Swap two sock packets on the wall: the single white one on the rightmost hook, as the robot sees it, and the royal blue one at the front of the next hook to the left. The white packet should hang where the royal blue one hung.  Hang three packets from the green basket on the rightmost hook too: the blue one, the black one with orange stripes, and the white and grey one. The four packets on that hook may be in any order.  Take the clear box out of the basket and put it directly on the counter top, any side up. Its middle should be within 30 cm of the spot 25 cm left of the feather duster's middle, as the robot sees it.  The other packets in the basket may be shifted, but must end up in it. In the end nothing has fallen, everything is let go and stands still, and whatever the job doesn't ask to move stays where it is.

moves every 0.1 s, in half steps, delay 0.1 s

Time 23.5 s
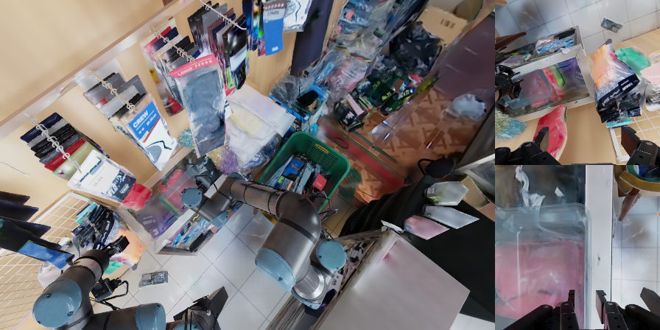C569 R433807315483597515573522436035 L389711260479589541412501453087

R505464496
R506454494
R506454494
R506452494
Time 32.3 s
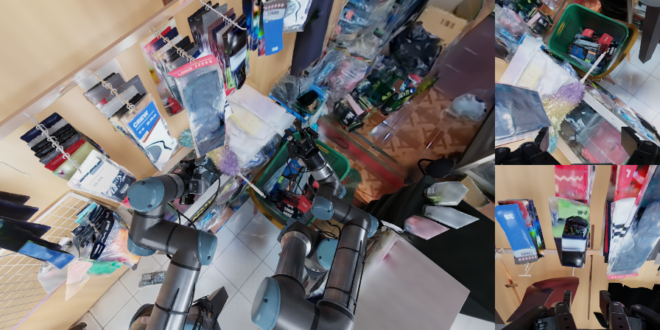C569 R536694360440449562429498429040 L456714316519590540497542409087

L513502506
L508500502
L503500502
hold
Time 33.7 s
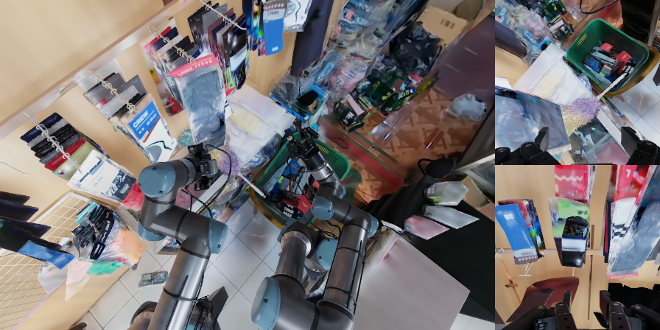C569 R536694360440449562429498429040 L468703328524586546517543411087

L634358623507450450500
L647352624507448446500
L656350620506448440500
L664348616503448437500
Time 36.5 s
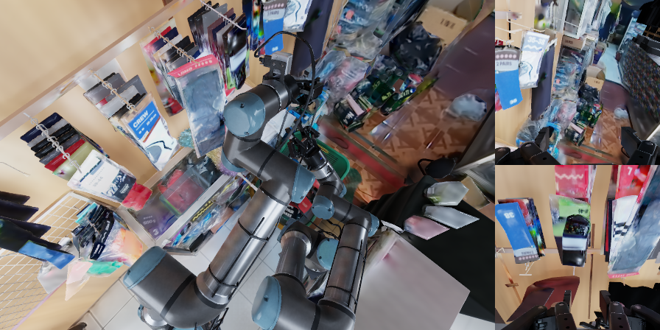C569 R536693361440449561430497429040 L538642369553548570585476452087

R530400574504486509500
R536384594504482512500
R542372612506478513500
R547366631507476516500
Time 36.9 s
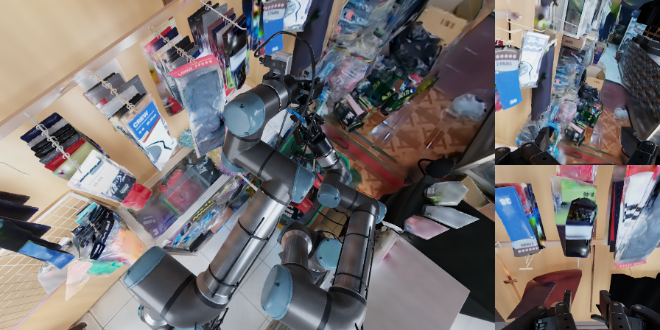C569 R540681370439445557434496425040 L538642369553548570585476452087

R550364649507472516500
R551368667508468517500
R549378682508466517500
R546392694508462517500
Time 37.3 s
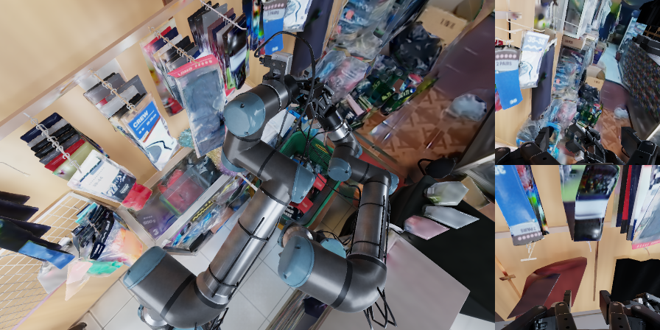C569 R546665387437440549443494418040 L538642369553548570585476452087

R540412704508460517500
R534436710508458517500
R526462712508456517500
R518490710508452517500
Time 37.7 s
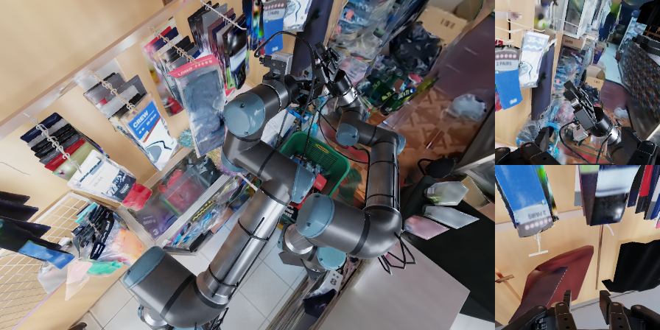C569 R551654408435434538455494411040 L538642369553548570585476452087

R508518703508450517500
R496546692508450514500
R485574678508448514500
R475600660507448511500
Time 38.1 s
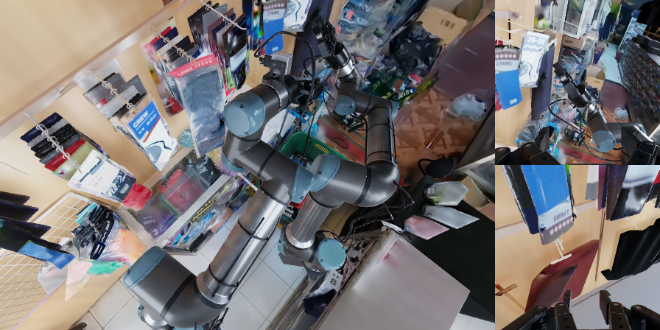C569 R553653436434428520476495403040 L539642369553548570585476452087

R466620641508448510500
R458640620508450510500
R453652598508450507500
R449662577508452507500
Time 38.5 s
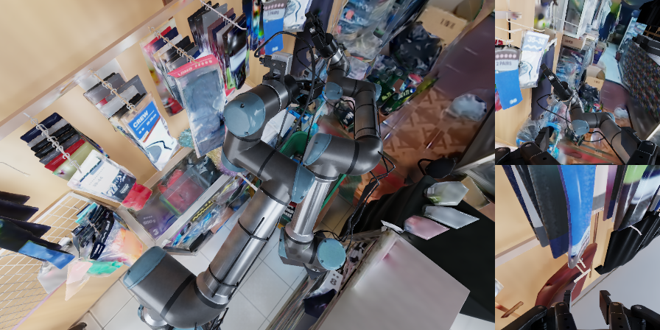C569 R550666454435424504497497400040 L539642369553548570585476452087

R445666556507454504500
R444666539508458502500
R446660523506460501500
R450650509506464501500
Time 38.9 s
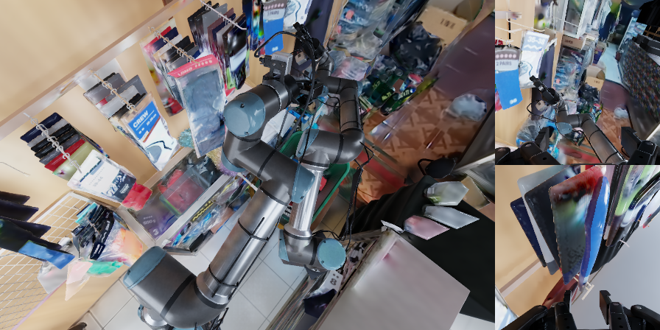C569 R544685462437423489516500401040 L539642369553548570585476452087

R453634500504468500500
R460616492504474500500
R467594492503480499500
R476570493503486499500
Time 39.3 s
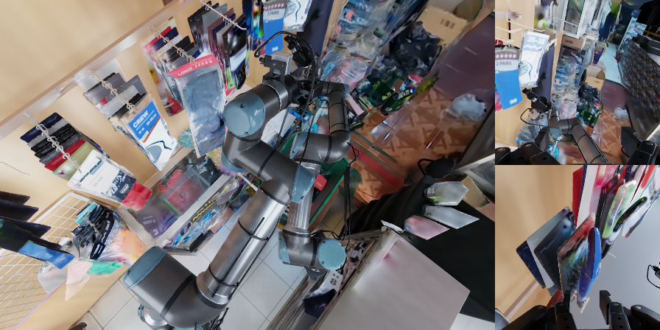C569 R539700463439423480529502404040 L539642369553548570585476452087

R485544493500490500500
R490526497500494500500
R495514497
R497508498
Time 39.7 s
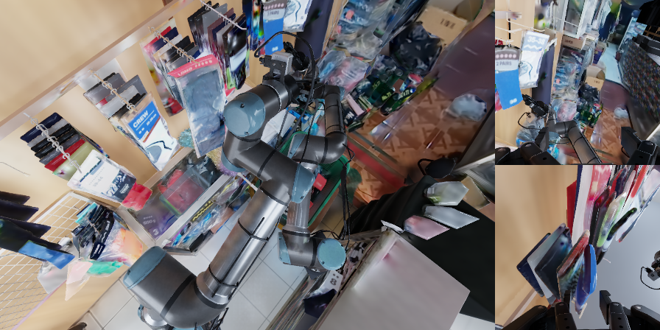C569 R537708462440423476534503406040 L539642369553548570585476452087

R497506498
R498504499
hold
hold
hold
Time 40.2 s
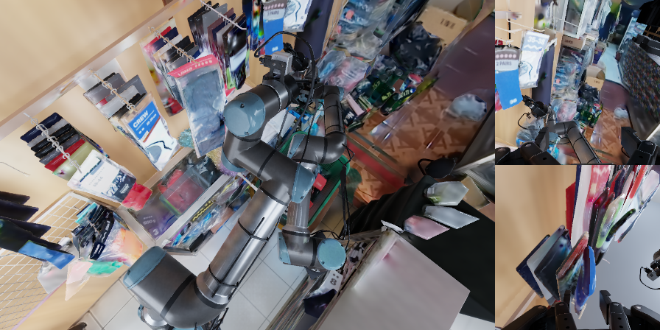C569 R536708462441423475535503406040 L539642369553548570585476452087

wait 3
R484480492
R455444470
R439426458
R445430460
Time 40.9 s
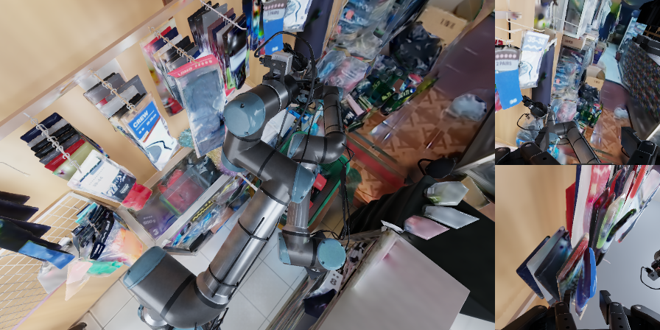C569 R534707461441423476535503406040 L539642369553548570585476452087

R460448469
R476468481
R488482488
R494490494
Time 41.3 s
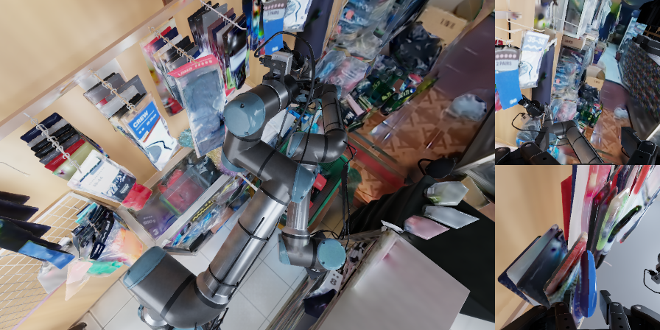C569 R529700457441423476535503406040 L539642369553548570585476452087

R501496498
hold
R505504503
R505504503
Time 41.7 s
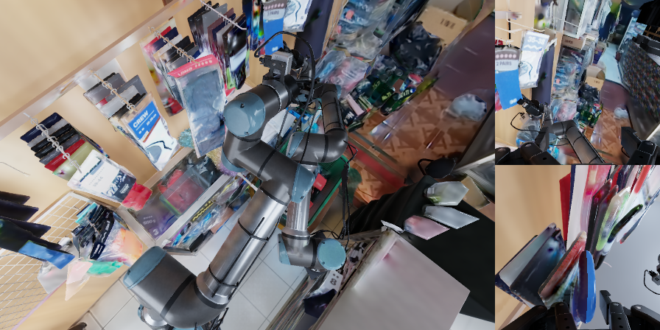C569 R528699456441423476535503406040 L539642369553548570585476452087

R504504505
R504508505
R502508504
R501506503
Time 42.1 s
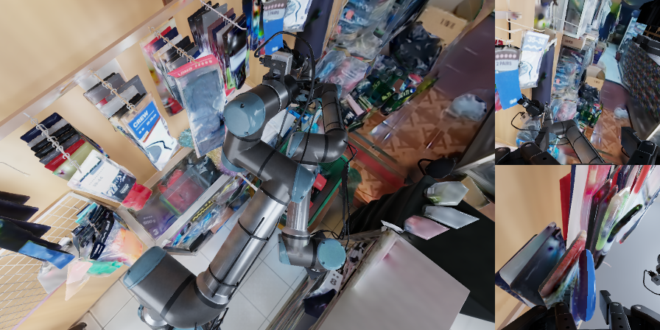C569 R528699456441424475535503406040 L539642369553548570585476452087

hold
hold
hold
hold
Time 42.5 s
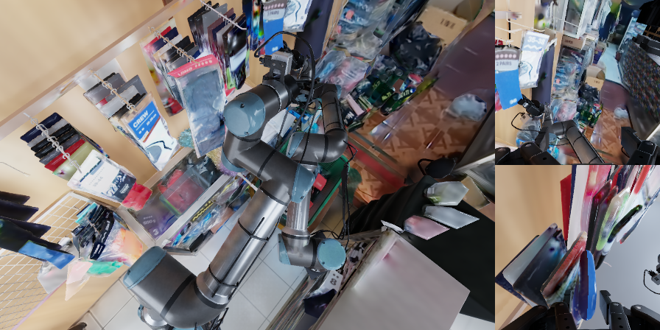C569 R528700457441423476535503406040 L539642369553548570585476452087

R498498499500500500460
R498498499500500500460
R498498499500500500460
R499496497
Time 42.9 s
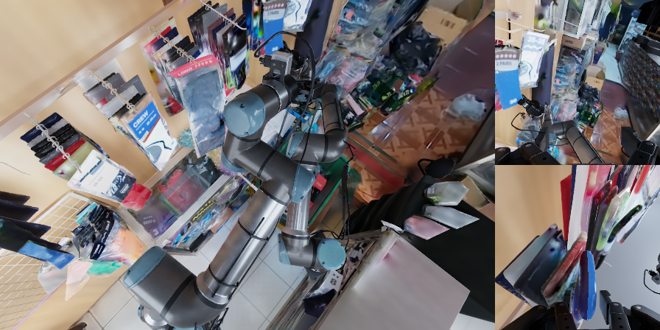C569 R528700457441423476535503406033 L539642369553548570585476452087

R499496497503500499473
R499496497503500499488
R501496498503500499492
R500498500502500501492
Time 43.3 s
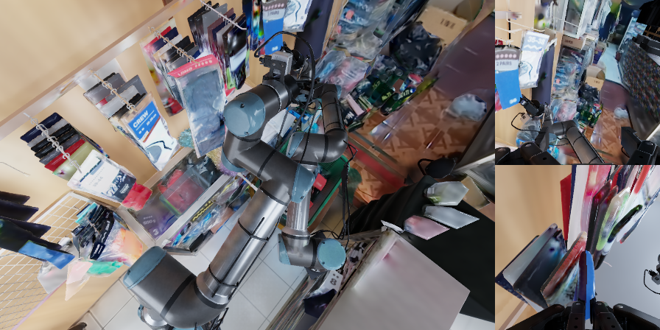C569 R528700457441423475535503406008 L539642369553548570585476452087

R500502500500500500492
R501506503
R501506503
R501506503
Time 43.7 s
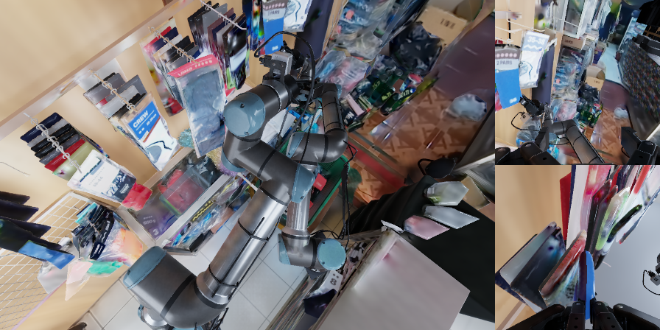C569 R528699457441424475535504406008 L539642369553548570585476452087

hold
hold
hold
hold
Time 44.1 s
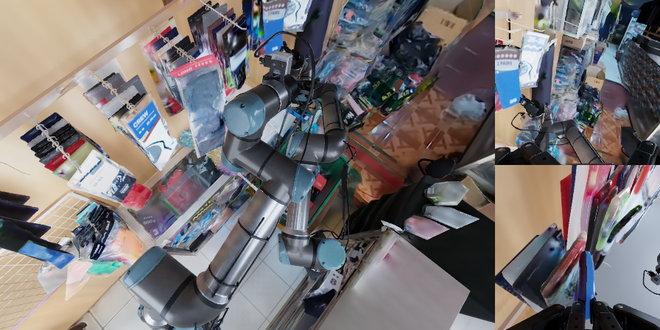C569 R528700457441424475535504406008 L539642369553548570585476452087

R516486489
R543464463
R557450448
R553450451
R537462462
R522476476
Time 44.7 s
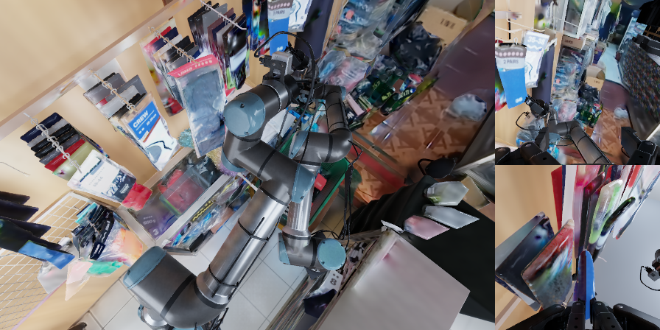C569 R534696453441423476535503406008 L539642369553548570585476452087

R511484486
R504490493
R501494498
hold
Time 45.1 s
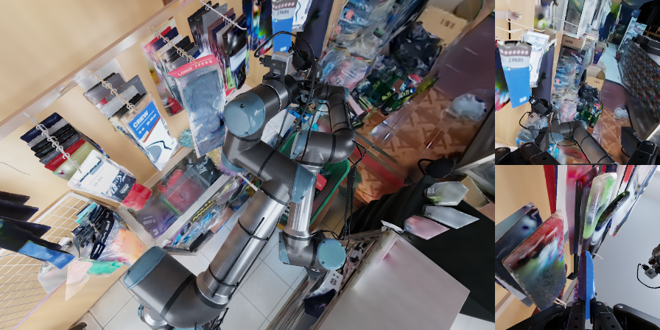C569 R536694450441423475535503406008 L539642369553548570585476452087

R496502502
R495504504
R497504505
R497506505
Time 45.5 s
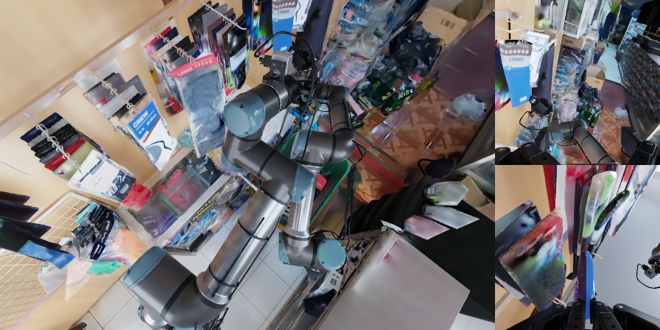C569 R536693450441424475535504406008 L539642369553548570585476452087

R497508505
R498506503
R499504502
hold
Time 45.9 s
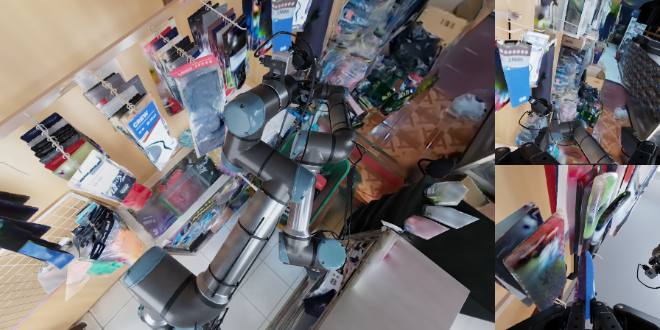C569 R536693450441423475535503406008 L539642369553548570585476452087

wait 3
R503496495
R504488486497496501492
R510476471492490502492
R516460451488484504492
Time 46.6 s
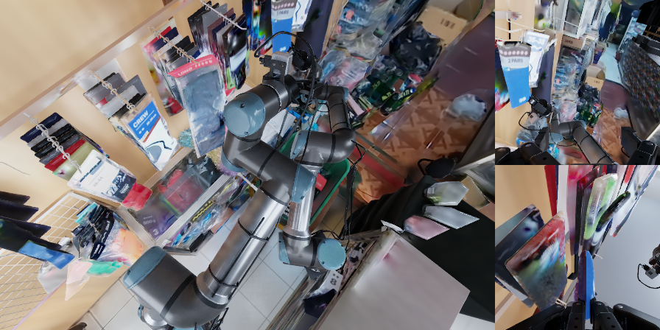C569 R536694450441423476535503406008 L539642369553548570585476452087

R522446429482478506492
R526436406479472508492
R529428382476468509492
R531424360473464509492
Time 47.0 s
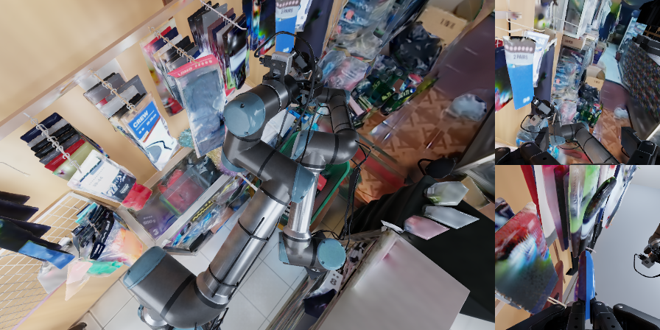C569 R538689443444420476543497410008 L539642369553548570585476452087

R533422338472460511492
R534426320471456513492
R533430303471454513492
R531438290471454513492
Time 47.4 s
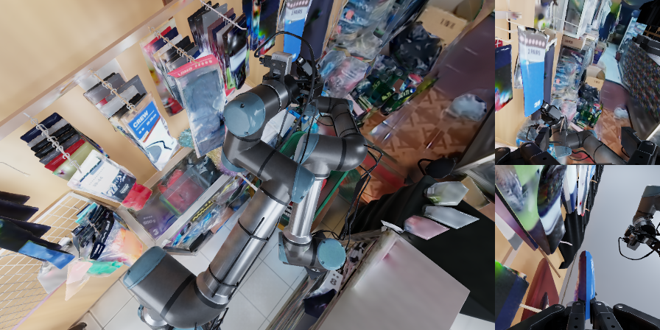C569 R541680425452415478557489419008 L539642369553548570585476452087

R530448284473454514492
R526458284475456515492
R523468292477458514492
R519476306481462512492
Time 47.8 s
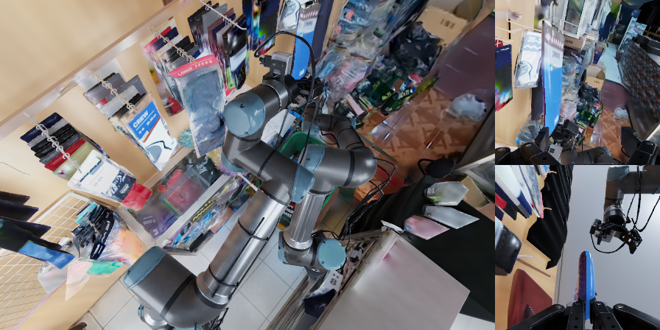C569 R545673400461410480572484433008 L539642369553548570585476452087

R518484328484468511492
R514490357488474509492
R510492394491480506492
R508496430495488504492
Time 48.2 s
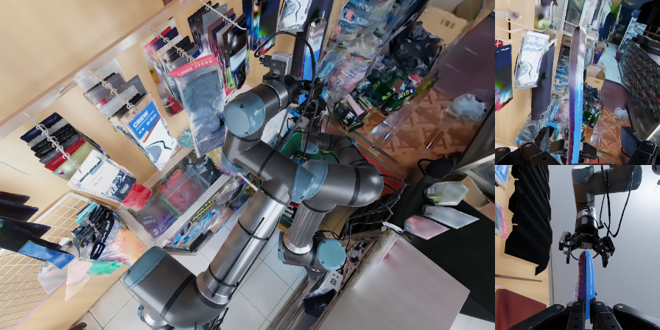C569 R547671381468407482581483444008 L539642369553548570585476452087

R504496458496492502492
R502496478
R503496488
R501496494
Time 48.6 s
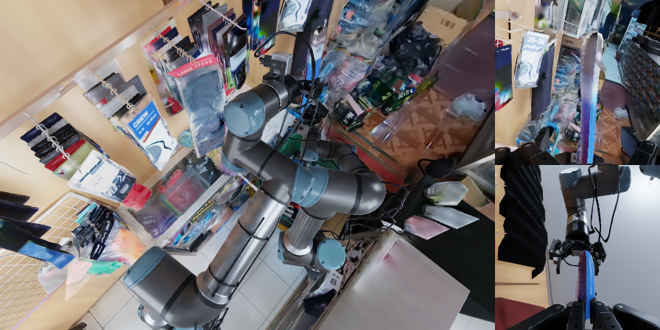C569 R547671373470406482584483449008 L539642369553548570585476452087

R502498497
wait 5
L515508514502500504500
L543528540504500509500
L558540554506500513500
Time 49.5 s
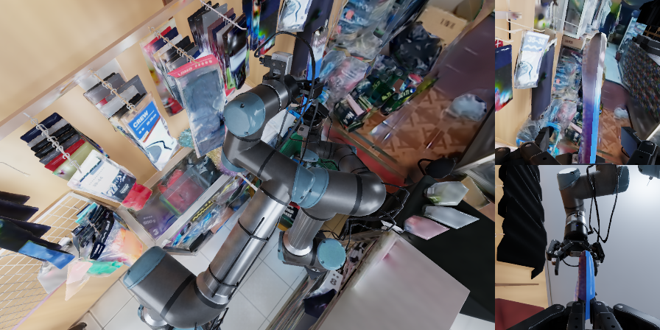C569 R548671372470406482584483449008 L539642369553548570585476452087

L554538549505500510500
L539530536505500508500
L524518519
L513510510
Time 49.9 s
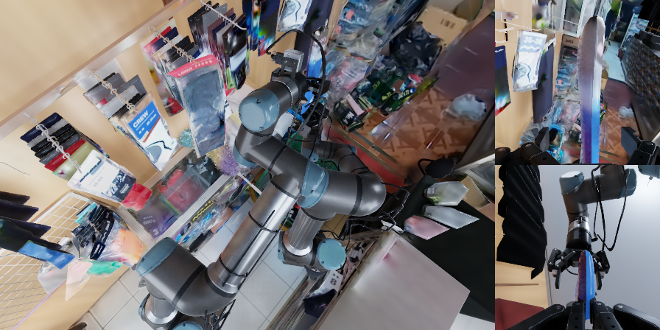C569 R548671372470406482584483449008 L544646375551548571586481452087

L509506505
L505504503
L503504502
hold
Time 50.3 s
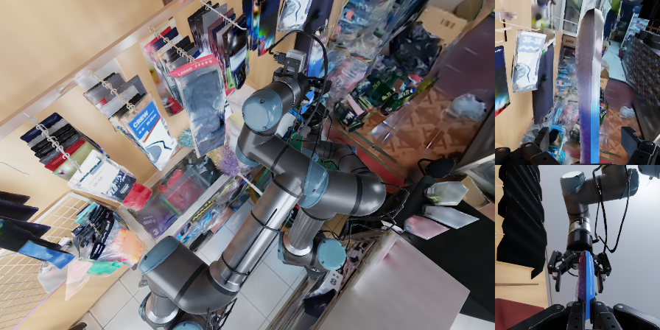C569 R548671372470406482584483449008 L545647375550548572586482452087

hold
hold
L500502500499500502460
L500502500499500502460
